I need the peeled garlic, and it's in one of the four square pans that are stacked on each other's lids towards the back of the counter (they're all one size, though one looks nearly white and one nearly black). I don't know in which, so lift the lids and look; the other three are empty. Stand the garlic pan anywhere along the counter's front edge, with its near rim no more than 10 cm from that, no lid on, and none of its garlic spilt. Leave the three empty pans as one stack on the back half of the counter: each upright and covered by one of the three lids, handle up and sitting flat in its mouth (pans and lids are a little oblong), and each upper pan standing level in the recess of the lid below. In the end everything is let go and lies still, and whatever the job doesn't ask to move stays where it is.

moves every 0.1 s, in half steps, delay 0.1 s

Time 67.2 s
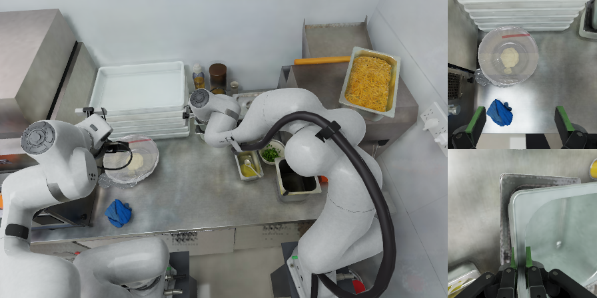C559 R484738428509592538501462592012e558626331 L403681360496589546600500509091e435635214

R491508507
R493502507
R493502507
R496502503
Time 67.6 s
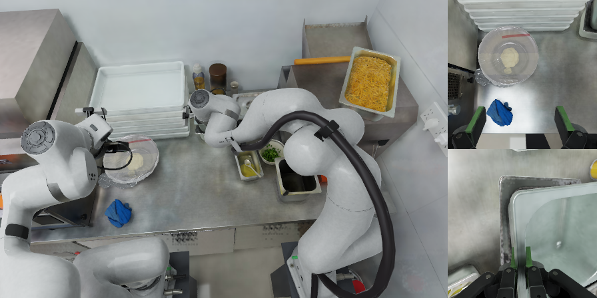C559 R483738429508592538503462592012e558627332 L403681360496589546600500509091e435635214

R498502502
hold
hold
hold
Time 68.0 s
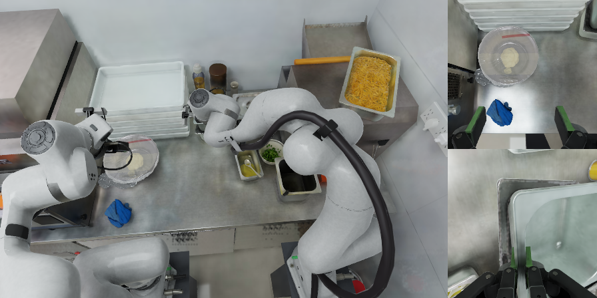C559 R483738429508592538503461592012e558627333 L403681360496589546600500509091e435635214

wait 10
R502502498498500498525
R502502498498500498525
R502502498498500498524
R502502498498500498514
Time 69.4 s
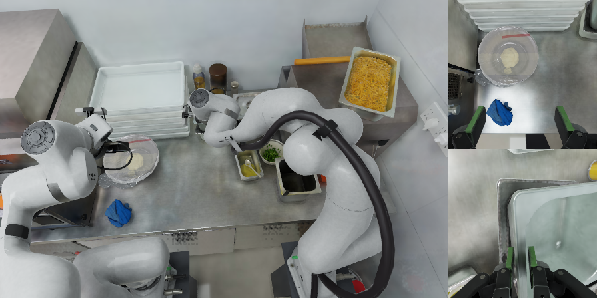C559 R483738429508592538503461592027e558628333 L403681360496589546600500509091e435635214

R500502498498500500505
hold
hold
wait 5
R497478490
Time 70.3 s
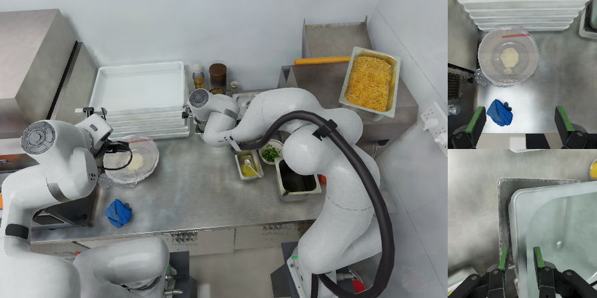C559 R483739429508592538503462592037e557628333 L403681360496589546600500509091e435635214

R496458481
R496428471
R499404462
R529398478496498499500
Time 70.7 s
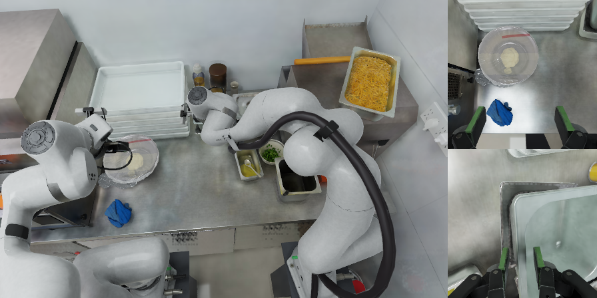C559 R481735428507593537503463593037e558626331 L403681360496589546600500509091e435635214

R561402496490496499500
R605424530482492500500
R635446559473490502500
R651472577469488504500
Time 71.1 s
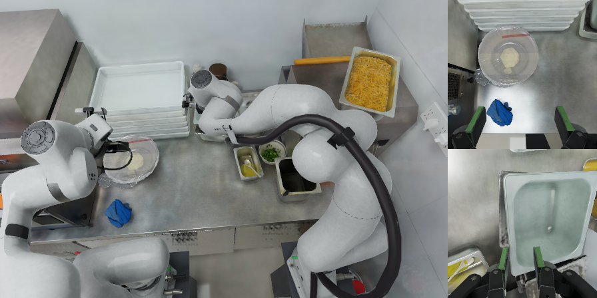C559 R488722428507595530501469595037e562622326 L403681360496589546600500509091e435635214

R654490587465486505500
R646508588467486506500
R633524591469486506500
R612534586473488506500
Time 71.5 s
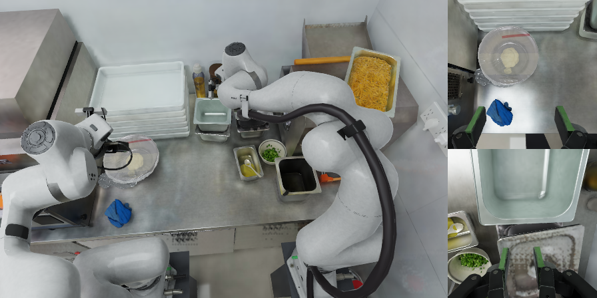C559 R513719440504599514495486599037e569623331 L403681360496589546600500509091e435635214

R596538580477492507500
R568530564483494506500
R548522549489496505500
R524510531494498503500
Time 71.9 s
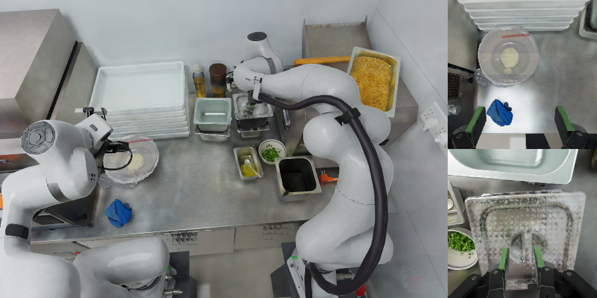C559 R528724450501600502491498600037e574630340 L403681360496589546600500509091e435635214

R509502519
R505496511
R503494508
R503496506
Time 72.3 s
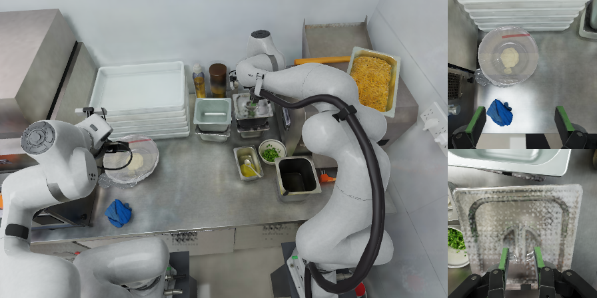C559 R530725452500600500490500599037e575633344 L403681360496589546600500509091e435635214

R503496504
R503498504
R504500503
hold
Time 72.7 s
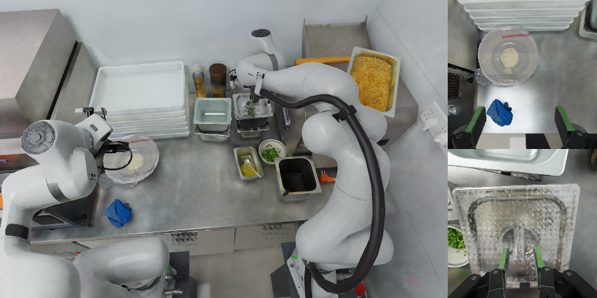C559 R530725453500600500490500599037e575633344 L403681360496589546600500509091e435635214

hold
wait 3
R502508498500500500489
R501516496500502500489
R501522494500502500493
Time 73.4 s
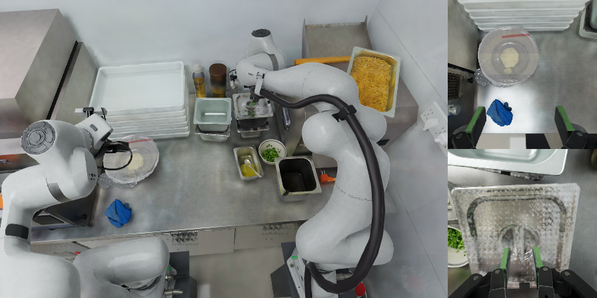C559 R530725453500600500490500600029e575634344 L403681360496589546600500509091e435635214

R501524494
R499524496
R499526496
R500520498
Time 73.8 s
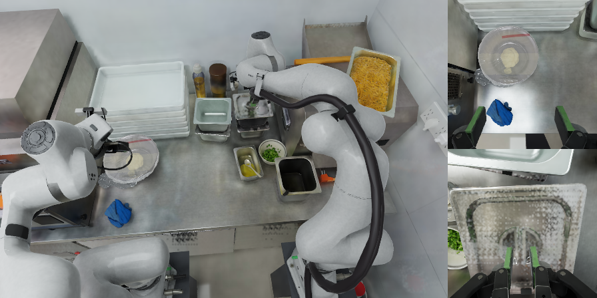C559 R530728452500600498490502599026e575634345 L403681360496589546600500509091e435635214

R500520500
R500520502506502499500
R500520502506502499500
R500522502506502499500
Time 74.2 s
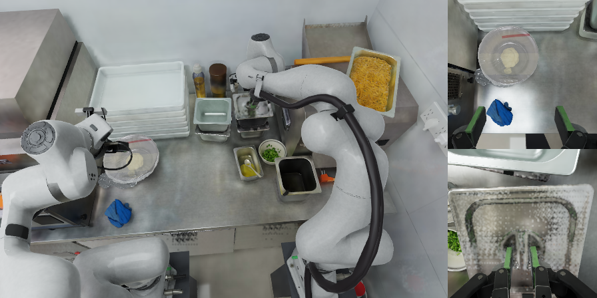C559 R530730452500600497490503599026e575635345 L403681360496589546600500509091e435635214

R499524504508502499500
R499522504508502499500
R501516504508502499500
R502512502506502499500
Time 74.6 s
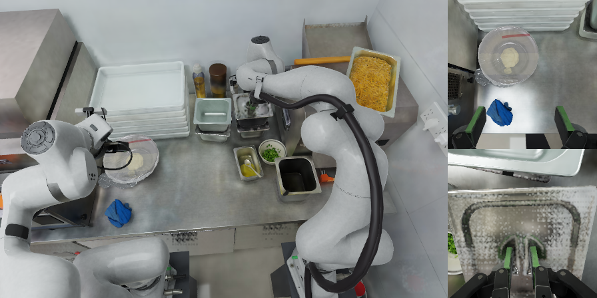C559 R530732452500600497490503599026e575635346 L403681360496589546600500509091e435635214

R501508504506502499500
R501506504506502499500
R501506504506502499500
R501506504506502499500
R502506502506502497500
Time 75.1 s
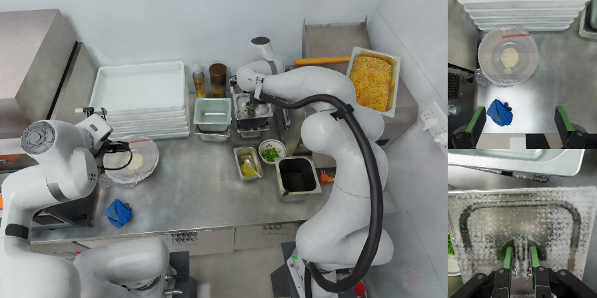C559 R530733452499600498490502599026e575635346 L403681360496589546600500509091e435635214

hold
R502500498
R503500496
R503500496
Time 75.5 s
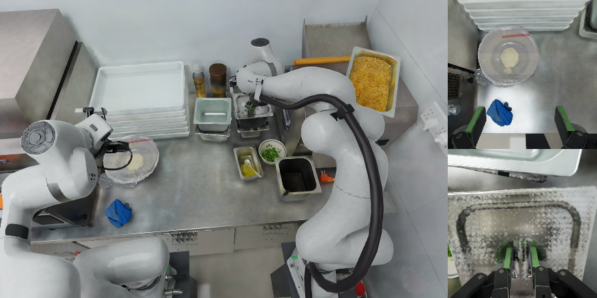C559 R530734453500600500491500600026e575635346 L403681360496589546600500509091e435635214

R503500496
R503500496
R503500496
R503500496
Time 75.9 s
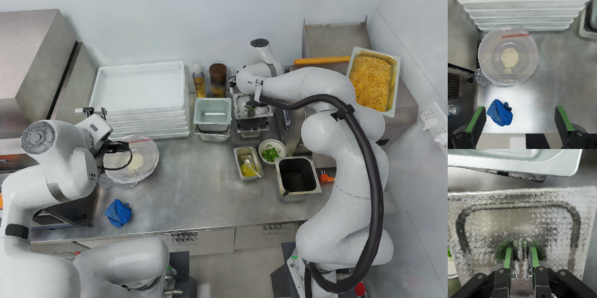C559 R530734453500600501491499600026e575635345 L403681360496589546600500509091e435635214

R503500496
R503500496498500500474
R502500498498500500475
R500500498498500500478
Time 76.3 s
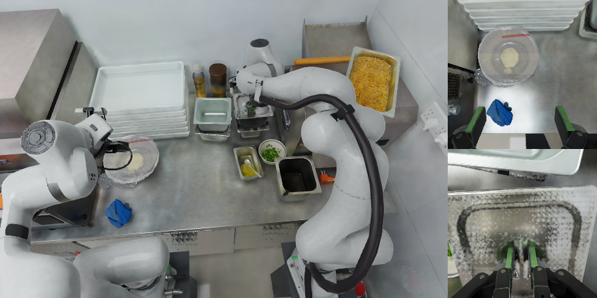C559 R530734452501600501491499600018e575634345 L403681360496589546600500509091e435635214

R500500500498500502488
R498500500498500502492
R498500500498500502492
R498500500498500502492
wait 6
R498492500
R498484500
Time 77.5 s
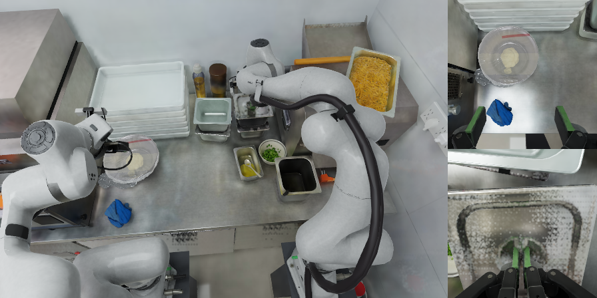C559 R530734452501600500491500600009e575634345 L403681360496589546600500509091e435635214

R494460501
R492438503
R454418498502502500492
R416406491504504501492
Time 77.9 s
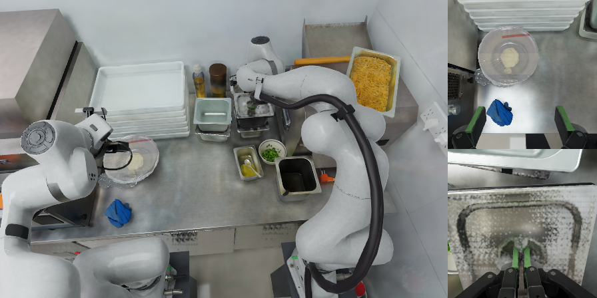C559 R530731451501600498492502600009e574634345 L403681360496589546600500509091e435635214

R365420480504510501492
R328440471504516501492
R326474471504516501492
R335500478504516501492
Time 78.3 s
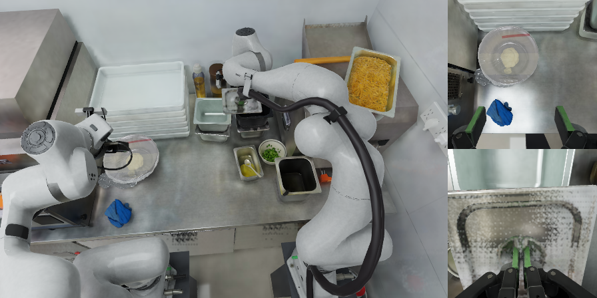C559 R512721447500600498496502600009e568634344 L403681360496589546600500509091e435635214

R378516492504512501492
R414520507504510501492
R459512519504508499492
R484500526506506499492
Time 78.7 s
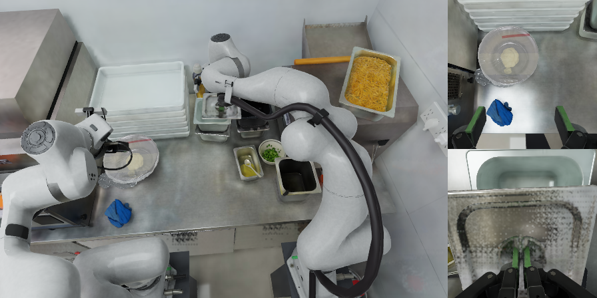C559 R492723441499600497501503600009e560638345 L403681360496589546600500509091e435635214

R499492526506504497492
R501488522506504497492
R499488520506502497492
R496488518506502497492
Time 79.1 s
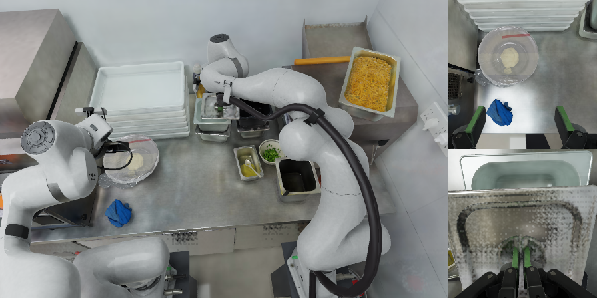C559 R492724443499600497502503600009e559639346 L403681360496589546600500509091e435635214

R496492514506502497492
R495496507
R497500504
hold
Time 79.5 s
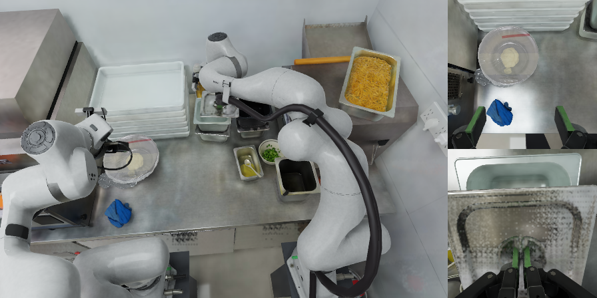C559 R491722444500600499503501600009e559640346 L403681360496589546600500509091e435635214

hold
hold
hold
hold
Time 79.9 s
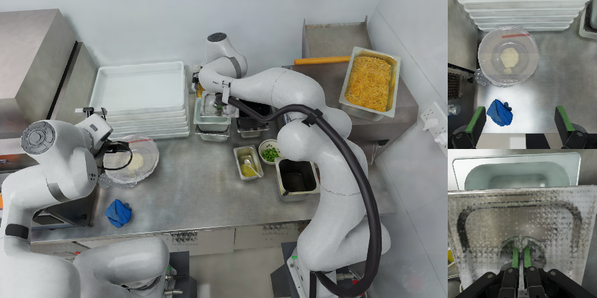C559 R491723445500600500503500600009e558640346 L403681360496589546600500509091e435635214

hold
R478506499
R458514500
R443524500
R443530500
R455528502
R475528505
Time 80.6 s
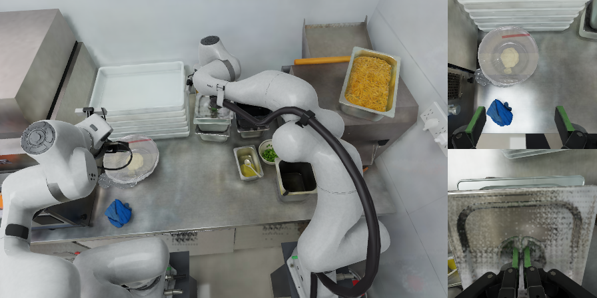C559 R484726444500600500503500600009e555643347 L403681360496589546600500509091e435635214

R491526507
R499522508
R501520508
R499516508
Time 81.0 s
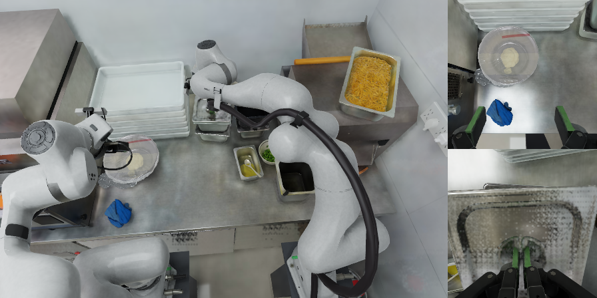C559 R482730444501600499503501600009e553646349 L403681360496589546600500509091e435635214

R497516508
R495516507
R495516507
R495518507
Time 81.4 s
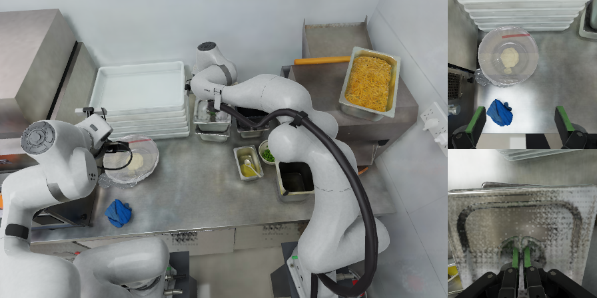C559 R483732444501600498503501600009e553647349 L403681360496589546600500509091e435635214

R495514505
R496510503
R496506503
R496504503
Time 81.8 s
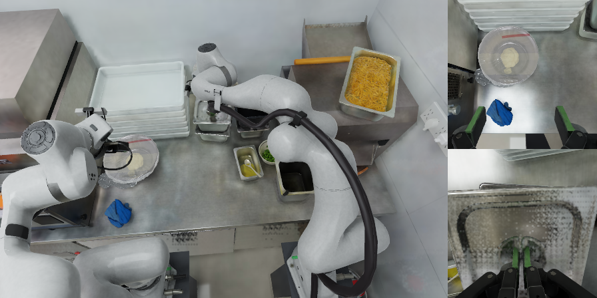C559 R482733444501600499503501600009e553648350 L403681360496589546600500509091e435635214

R496504503
R498504502
R498504500
hold
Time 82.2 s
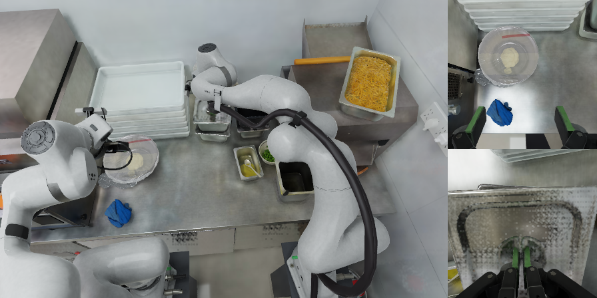C559 R482733445500600500503500600009e553648350 L403681360496589546600500509091e435635214

R501502496
R501502496
R501502496
R503502496
R503502496500498500517
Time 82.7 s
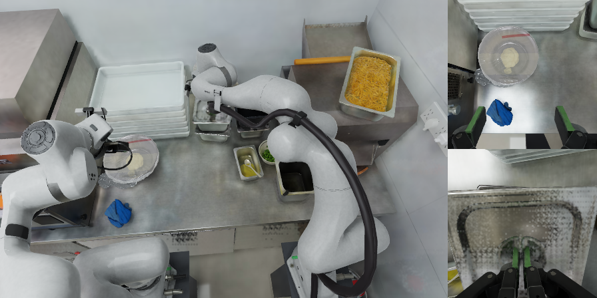C559 R482733445500600500503500600009e553648350 L403681360496589546600500509091e435635214

R503502496500498500517
R503502496498498500516
R504500497498498500507
R506500499
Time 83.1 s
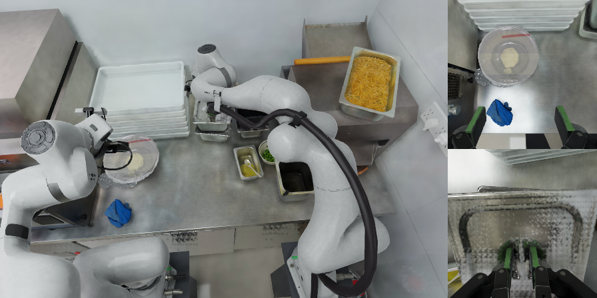C559 R481734445500600500503500600026e553647349 L403681360496589546600500509091e435635214

R506500499
R506500499
R506500499
R506500499
R506500499
R504500497
R506474497
R506446497
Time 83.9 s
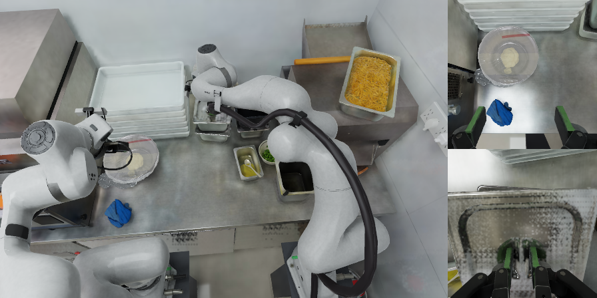C559 R482734445500600500502500600026e553647349 L403681360496589546600500509091e435635214

R530416488506498497500
R549392480515498494500
R600400461524496487500
R642420447533494482500
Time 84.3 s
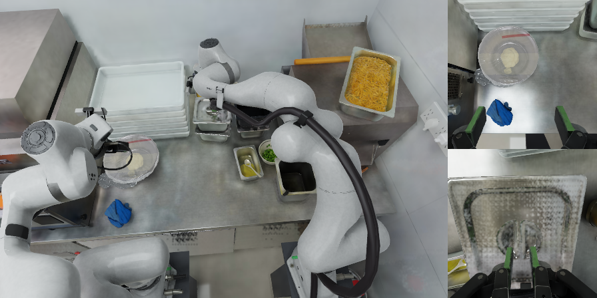C559 R486725445501600503502497600026e556641346 L403681360496589546600500509091e435635214

R678458435539492479500
R696486424541492477500
R690528411539492477500
R673564398533492476500
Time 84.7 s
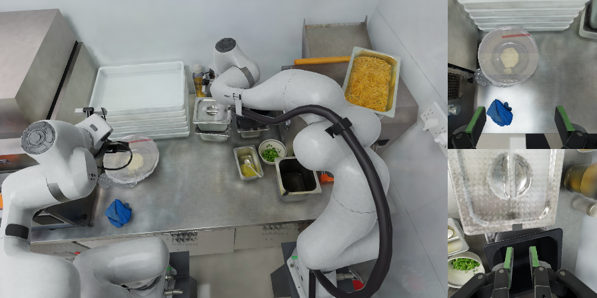C559 R509715444509597524498476597026e565624331 L403681360496589546600500509091e435635214

R624578404525494481500
R576558428522496489500
R529518462516498498500
R502490486514500502500
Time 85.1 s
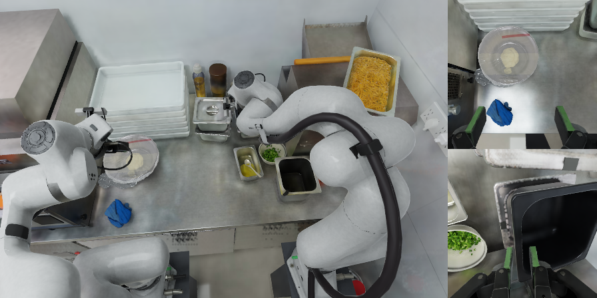C559 R530728432519592534491467594026e571616317 L403681360496589546600500509091e435635214

R488474502512500504500
R483472510510500503500
R480476513510500503500
R480478513510500503500
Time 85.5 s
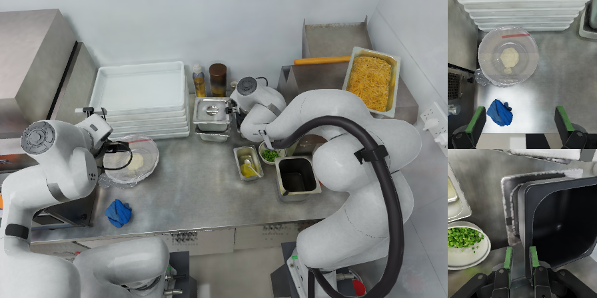C559 R532728430519591536491466593026e571614315 L403681360496589546600500509091e435635214

R483482510508502503500
R485488506
R490494503
R492498503
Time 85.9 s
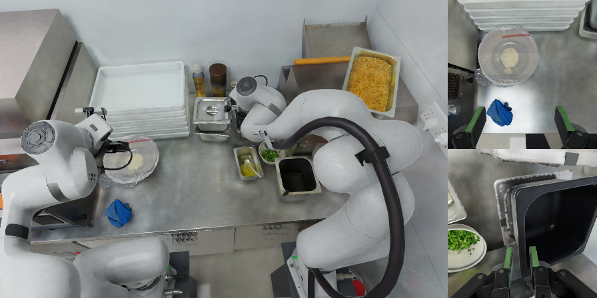C559 R531725431518590539492462592026e571614314 L403681360496589546600500509091e435635214

R496500503
R497500504
hold
hold
hold
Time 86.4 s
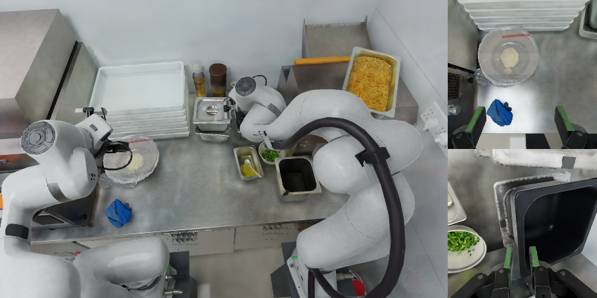C559 R530725431518590539492462592026e571614314 L403681360496589546600500509091e435635214

hold
hold
R500504500
R500504500
R500504500
R500504500
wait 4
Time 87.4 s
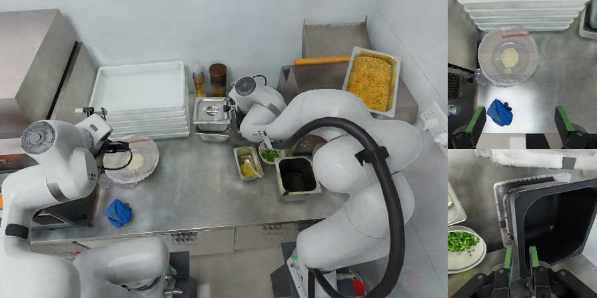C559 R530725431518590539492462592026e571614314 L403681360496589546600500509091e435635214

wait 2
R502504502498500500511
R503510504498500500511
R505516507498500500508
R505520507
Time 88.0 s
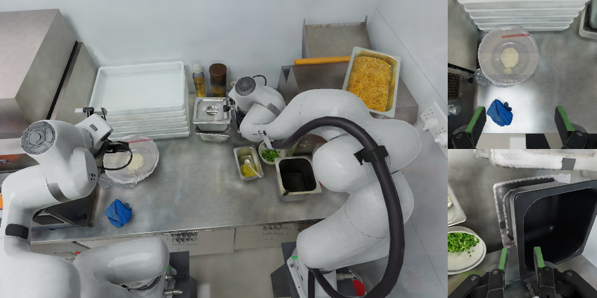C559 R529726431518590539492462592037e571614315 L403681360496589546600500509091e435635214

R507520509
R507514509
R507514511
R507514511
